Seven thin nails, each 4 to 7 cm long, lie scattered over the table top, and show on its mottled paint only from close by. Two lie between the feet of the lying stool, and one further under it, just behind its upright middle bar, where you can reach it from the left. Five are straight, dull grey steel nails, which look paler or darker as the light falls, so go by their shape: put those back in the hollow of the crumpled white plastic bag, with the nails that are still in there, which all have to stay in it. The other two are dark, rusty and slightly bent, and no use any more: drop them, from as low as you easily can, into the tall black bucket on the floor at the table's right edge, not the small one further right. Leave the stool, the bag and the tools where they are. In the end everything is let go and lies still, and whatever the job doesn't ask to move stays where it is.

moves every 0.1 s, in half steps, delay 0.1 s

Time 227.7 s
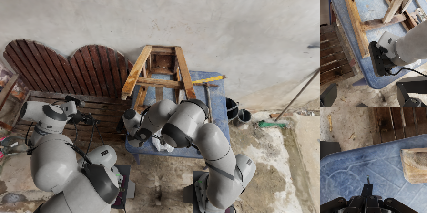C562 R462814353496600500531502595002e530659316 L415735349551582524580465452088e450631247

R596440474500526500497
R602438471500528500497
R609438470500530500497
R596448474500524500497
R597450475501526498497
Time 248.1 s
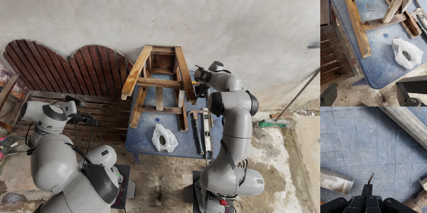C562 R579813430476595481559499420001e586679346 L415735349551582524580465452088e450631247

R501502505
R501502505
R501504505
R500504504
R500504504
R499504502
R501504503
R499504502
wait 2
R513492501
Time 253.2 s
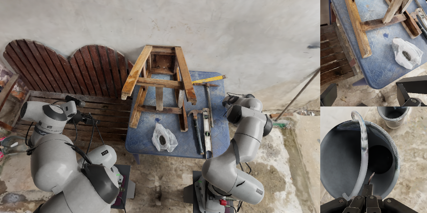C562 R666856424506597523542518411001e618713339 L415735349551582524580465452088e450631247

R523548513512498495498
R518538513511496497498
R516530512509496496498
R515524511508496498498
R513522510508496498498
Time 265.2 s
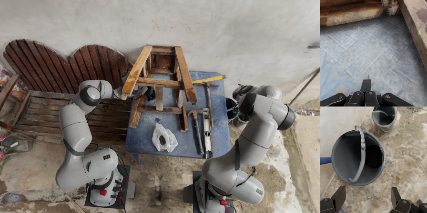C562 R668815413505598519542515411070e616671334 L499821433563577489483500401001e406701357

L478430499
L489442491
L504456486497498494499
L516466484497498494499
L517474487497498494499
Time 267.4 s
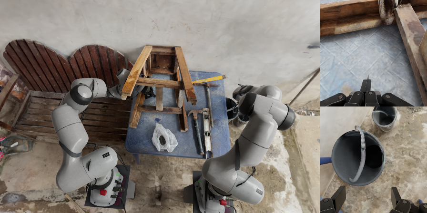C562 R668815413505598519542515411070e616671334 L495810430568573492485504401001e397695353

L466450402521506480499
L476452410520508486499
L480452406519508490499
L484452403521510496499
L486456409520510498499
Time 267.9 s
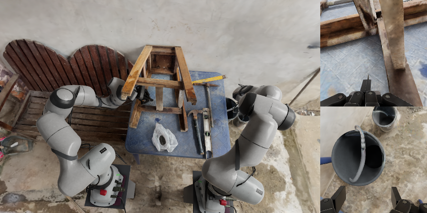C562 R668815413505598519542515411070e616671334 L491803416576565499486515402001e381692345

L482460402521510500499
L480464398521510503499
L479466396521510503499
L482468391522510506499
L482472391521512507499
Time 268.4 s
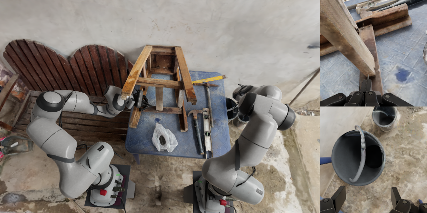C562 R668815413505598519542515411070e616671334 L489798399576565503483525405001e373686337

L481476388522512510499
L482484411517512510499
L484486412516512512499
L485488410517514514499
L488486401518516517499
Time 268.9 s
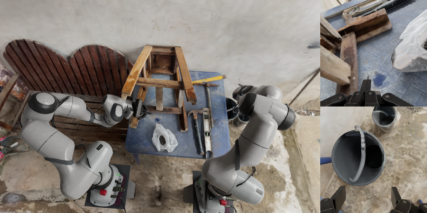C562 R668815413505598519542515411070e616671334 L488796384574567505479530407001e371679333

L488488420516514516499
L492488417514518520499
L499490414514520524499
L502490411514522529499
L513492406512528535499
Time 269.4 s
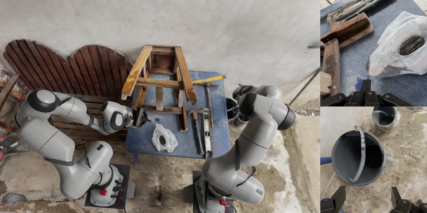C562 R668815413505598519542515411070e616671334 L489794367568573503468533411001e379667333

L518492404510530538499
L509492432508524534499
L513496441505524535499
L517498445502526536499
L529502445500530537499
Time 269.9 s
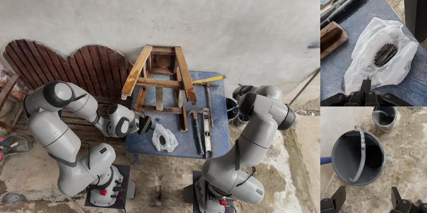C562 R668815413505598519542515411070e616671334 L494794355556583495451529418001e397654336

L541506445494534538499
L546510455491534536499
L550510469488534532499
L551512479482534527499
L550514485477534524499
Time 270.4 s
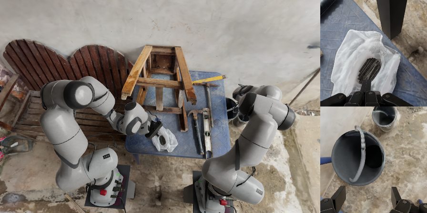C562 R668815413505598519542515411070e616671334 L504796345537590479431512429001e418646336

L534530492481526517499e557522526
L524540498485516510499e546532533
L516548493488510505499
L511548488490510501499
L509544489492510498499
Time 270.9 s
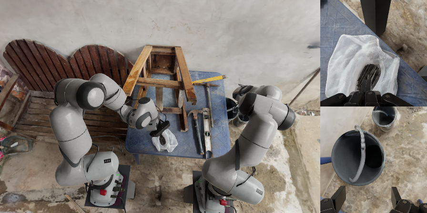C562 R668815413505598519542515411070e616671334 L508801345527592470425501434001e427647339

L508538491493508496499
L508534493495508497499
L508532493497508498499
L510530494498508496499
L510530494499508497499
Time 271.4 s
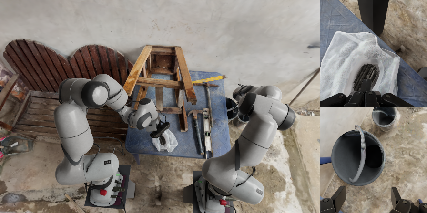C562 R668815413505598519542515411070e616671334 L507805344527591468424499435001e429651342

L509524496499508497499
L509520496500508496499
L509514496500508496499
L509512496500508496499
L507512495500508496499
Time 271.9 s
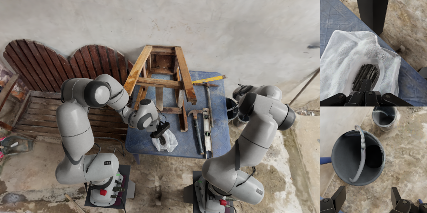C562 R668815413505598519542515411070e616671334 L508807344527591467424499435001e430653343

L507512495500508496499
L506510497499506497499
L505508499
L503504499
hold
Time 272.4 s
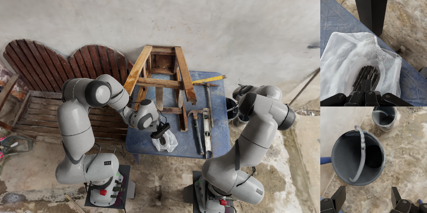C562 R668815413505598519542515411070e616671334 L509808344527590466422500437001e430654344

hold
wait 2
L498500496
L498500492
L498500492502500501514
L498500492502500501510
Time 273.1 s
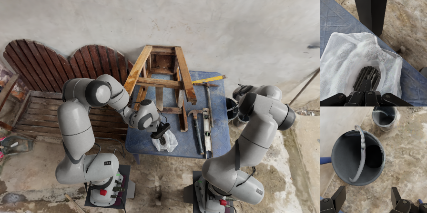C562 R668815413505598519542515411070e616671334 L509809343527590466422500437002e430655345

L497500494502498501509
L496498495
L496498495
L496498495
L496498495
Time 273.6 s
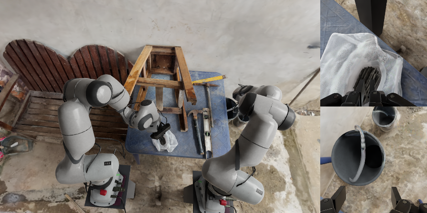C562 R668815413505598519542515411070e616671334 L509809343527590467422500438011e430655345

L496498495
L497496498
L497496501
L497480501
L499464502
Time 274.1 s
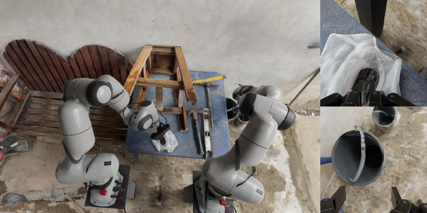C562 R668815413505598519542515411070e616671334 L509809342527590467422500437011e430653344

L497434501501500503529
L493408500501500503529
L481398501508500509540
L468396503515500518540
L461396503524500527538
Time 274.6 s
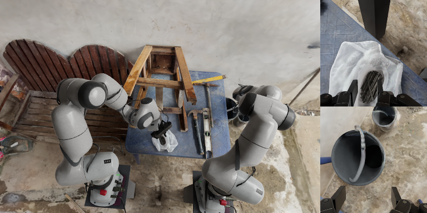C562 R668815413505598519542515411070e616671334 L510795344526592472423503437046e429643333

L460394502528500532529
L462422501524500527520
L462452501516500521511
L464478502506500513500
L475492499500498507500
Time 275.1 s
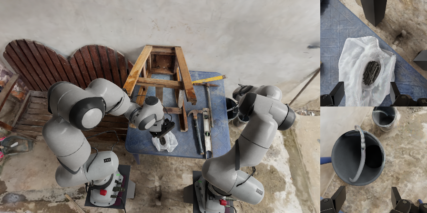C562 R668815413505598519542515411070e616671334 L507784345515598485422502438071e433631317

L485496498
L492496498495498501500
L497496498
L498496499
L502496501
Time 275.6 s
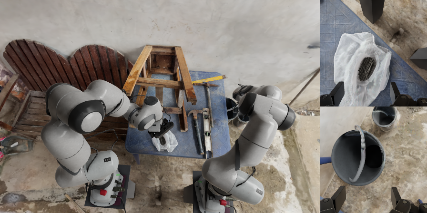C562 R668815413505598519542515411070e616671334 L505784344514598483423500436071e434630315

L503496502
L502498504
L502498504
L502498504
hold
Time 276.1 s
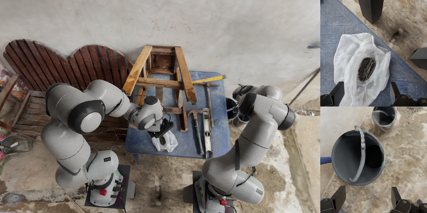C562 R668815413505598519542515411070e616671334 L506783344514597483422500437071e434630315

hold
hold
hold
hold
hold
